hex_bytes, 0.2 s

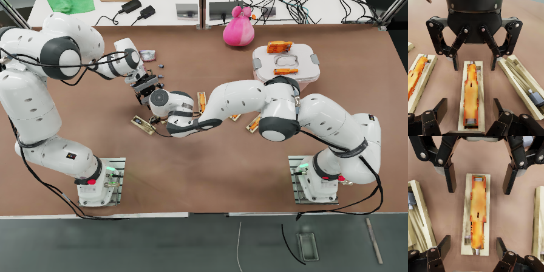R -213 1033 520, -14 96 22, 83 -1 55, 73. L -259 1014 594, 34 79 -51, -84 1 -55, 74. Camera 1052, 0 93 38, 100 0 0

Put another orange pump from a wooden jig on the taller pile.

7FF7F97FF8077F28099BA7FF8047FE8017FE80E1FD
